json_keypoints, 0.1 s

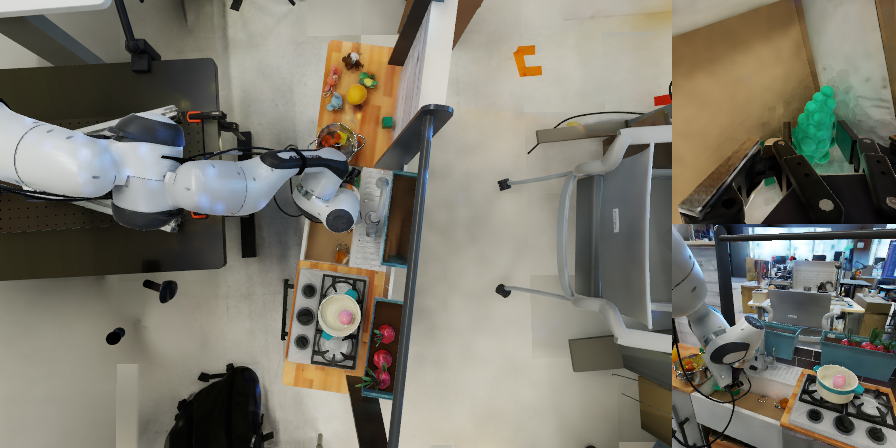R 705 2 -60, 9 44 -89, 48 77 43, 40. Camera 660 -190 1092, 0 4 -100, 100 -2 0
{"arm": {"points": [694.1, -51.0, 47.2, 690.6, -21.3, -72.8, 719.5, 25.0, -47.1]}}

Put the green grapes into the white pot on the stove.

{"arm": {"points": [683.2, -61.3, 83.3, 690.1, -16.5, -28.3, 700.1, -0.7, -19.4]}}
